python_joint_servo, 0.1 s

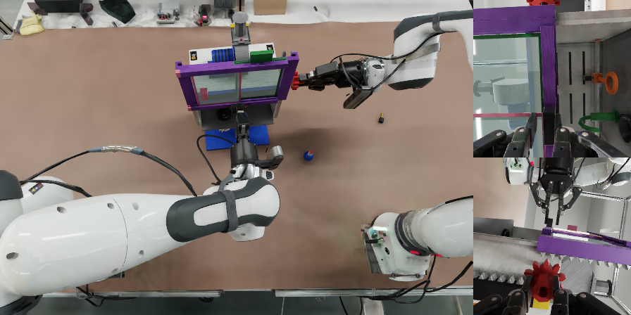R joints 14 5 -4 -138 94 92 116, 425 -172 327, -11 99 -2, -18 0 98, 24. L joints 53 -25 -135 -125 85 102 -51, 322 18 323, 100 9 3, 2 2 -100, 22. Camera -51 23 935, 35 0 -94, 0 -100 -1
right.servo_j([0.240, 0.094, -0.069, -2.404, 1.636, 1.609, 2.029])
right.gripper.move(0.024)
left.servo_j([0.917, -0.432, -2.363, -2.178, 1.483, 1.779, -0.885])
left.gripper.move(0.022)

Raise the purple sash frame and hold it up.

right.servo_j([0.250, 0.103, -0.058, -2.399, 1.652, 1.614, 2.026])
right.gripper.move(0.000)
left.servo_j([0.913, -0.440, -2.355, -2.164, 1.485, 1.747, -0.885])
left.gripper.move(0.021)
